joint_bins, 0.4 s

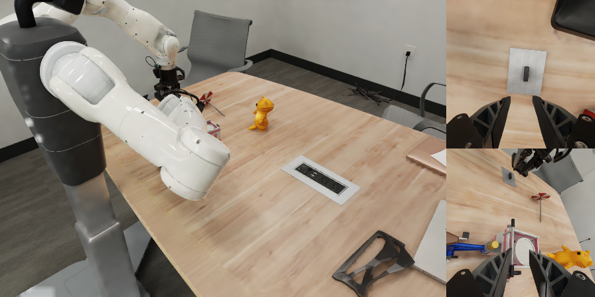R joints -60 -19 26 -134 8 32 6, 367 -72 145, 61 52 -59, 75 -15 64, 22. L joints -18 -68 67 -70 115 -17 45, 488 237 71, 1 0 -100, 99 12 1, 29. Camera -241 -856 752, 56 59 -58, 72 -69 0

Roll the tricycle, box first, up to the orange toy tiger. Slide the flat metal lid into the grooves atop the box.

128 128 128 128 128 128 128 77 132 129 132 135 136 142 131 90
